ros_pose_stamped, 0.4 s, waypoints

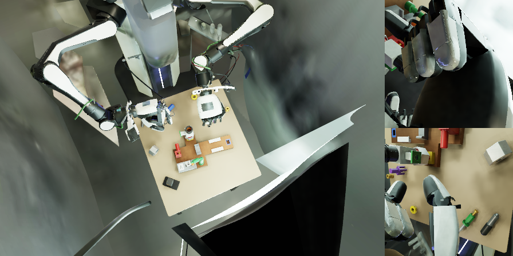R 359 -86 137, 11 51 -86, 11 -86 -50, 25, tips 43 99 65, 46 48 71, 22 75 5, 35 74 -9, 46 75 -28. L 383 99 115, 0 -36 -93, 97 -22 9, 26, tips 39 -100 72, 39 -48 73, 22 -73 14, 36 -74 -2, 51 -73 -16. Camera 766 -135 1452, -26 10 -96, 37 93 0
right_pose: {position: {x: 0.3587, y: -0.0861, z: 0.1374}, orientation: {x: -0.962, y: -0.038, z: -0.067, w: 0.260}}
right_gripper: {position: 0.0247}
right_thumb: {thumb_x: 0.0434, thumb_y: 0.0987, thumb_z: 0.0654}
right_index: {index_x: 0.0456, index_y: 0.0479, index_z: 0.0712}
right_middle: {middle_x: 0.0218, middle_y: 0.0746, middle_z: 0.0052}
right_ring: {ring_x: 0.0351, ring_y: 0.0744, ring_z: -0.0088}
right_little: {little_x: 0.0462, little_y: 0.0746, little_z: -0.0281}
left_pose: {position: {x: 0.3827, y: 0.0994, z: 0.1150}, orientation: {x: 0.772, y: 0.608, z: -0.113, w: 0.145}}
left_gripper: {position: 0.0255}
left_thumb: {thumb_x: 0.0389, thumb_y: -0.0998, thumb_z: 0.0722}
left_index: {index_x: 0.0392, index_y: -0.0480, index_z: 0.0735}
left_middle: {middle_x: 0.0220, middle_y: -0.0732, middle_z: 0.0138}
left_ring: {ring_x: 0.0355, ring_y: -0.0740, ring_z: -0.0018}
left_little: {little_x: 0.0505, little_y: -0.0731, little_z: -0.0160}

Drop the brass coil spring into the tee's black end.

right_pose: {position: {x: 0.3587, y: -0.0861, z: 0.1373}, orientation: {x: -0.963, y: -0.038, z: -0.067, w: 0.260}}
right_gripper: {position: 0.0304}
right_thumb: {thumb_x: 0.0435, thumb_y: 0.0979, thumb_z: 0.0652}
right_index: {index_x: 0.0456, index_y: 0.0482, index_z: 0.0712}
left_pose: {position: {x: 0.3560, y: 0.2222, z: 0.0297}, orientation: {x: 0.765, y: 0.632, z: -0.095, w: 0.080}}
left_gripper: {position: 0.0312}
left_thumb: {thumb_x: 0.0389, thumb_y: -0.0997, thumb_z: 0.0721}
